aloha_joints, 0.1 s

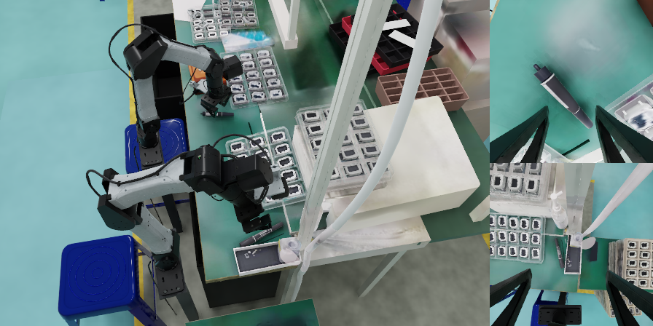R joints -12 76 99 -84 -5 -11, 275 -271 317, 50 -1 -87, 0 -100 1, 98. L joints 15 96 58 -51 0 -116, 273 303 37, 2 0 -100, 76 65 2, 61. Camera 124 -696 1204, 13 53 -84, 97 -25 0
[0.264, 1.673, 1.009, -0.885, 0.001, -2.017, 0.62, -0.210, 1.332, 1.731, -1.460, -0.095, -0.184, 1.00]

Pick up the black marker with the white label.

[0.264, 1.695, 1.004, -0.881, 0.002, -2.009, 0.61, -0.210, 1.332, 1.731, -1.460, -0.095, -0.184, 1.00]
